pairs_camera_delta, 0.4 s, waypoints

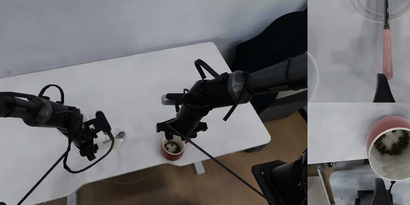R 69 107 561, -15 54 83, 99 1 17, 40. L -219 153 622, 0 53 85, 53 72 -45, 41. Camera 704, 0 -51 -86

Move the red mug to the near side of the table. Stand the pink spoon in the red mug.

R: position x=-31 y=+20 z=+43 rotation rx=+0.6 ry=-0.3 rz=-0.2 grip=-1 | L: position x=-5 y=+18 z=+44 rotation rx=+0.3 ry=-0.4 rz=-1.0 grip=-1
